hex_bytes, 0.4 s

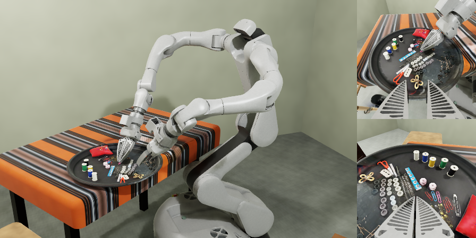R -277 806 1644, -31 75 -59, -88 0 47, 0. L -145 725 1470, -49 74 46, 69 0 73, 47. Camera 826, 0 34 94, 100 0 0

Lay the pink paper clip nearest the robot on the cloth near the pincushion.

8978775F57A880E851FFF80080080080080080098A
